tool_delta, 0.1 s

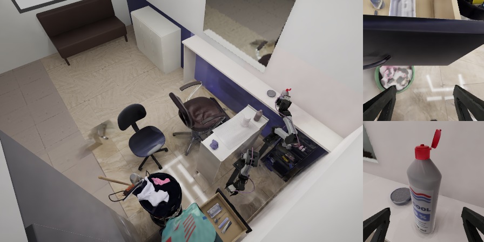R 1047 1526 1335, 45 15 88, 89 1 -45, 88. L 438 1893 512, -61 72 -34, -55 -6 83, 70. Camera 2139, 0 82 57, 100 0 0

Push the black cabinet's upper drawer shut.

R500500500500500500501 L532497527505507505501
